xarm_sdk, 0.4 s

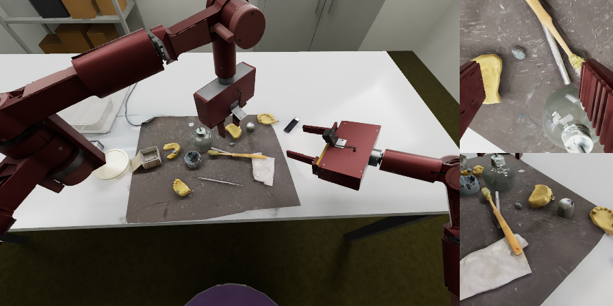R 604 -185 130, 53 76 -38, 82 -57 1, 92. L 668 4 113, -4 -3 -100, -73 68 1, 51. Base. Head 0 58. Camera 296 0 560, 54 0 -84, 0 -100 -1
right.set_servo_cartesian([604.3, -184.5, 129.8, 177.8, -67.8, 57.1])
right.set_gripper_position(850)
left.set_servo_cartesian([667.7, 4.3, 112.6, 179.6, -3.0, -133.0])
left.set_gripper_position(467)
base.move(0.0, 0.0, 0.0)
head.move(0.0, 58.0)

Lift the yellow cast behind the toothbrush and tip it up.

right.set_servo_cartesian([604.3, -184.6, 129.8, 177.8, -67.8, 57.1])
left.set_servo_cartesian([667.7, 4.3, 112.7, 179.5, -3.0, -133.1])
left.set_gripper_position(471)
base.move(16.9, 0.0, 0.0)
head.move(0.0, 57.9)
